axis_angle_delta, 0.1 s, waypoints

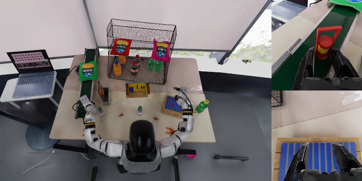R 399 -311 102, 55 -17 -82, -29 -96 1, 42. L 376 397 98, 72 49 -49, 57 -82 2, 27. Camera -146 44 1126, 51 -2 -86, -1 -100 2

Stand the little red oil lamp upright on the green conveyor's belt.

right position: -0.1 -0.1 0.0; rotation: 0.29 -0.03 0.96 0.8; gripper: 4.3
left position: -0.2 0.5 -0.9; rotation: 0.31 -0.21 0.92 0.7; gripper: 0.0
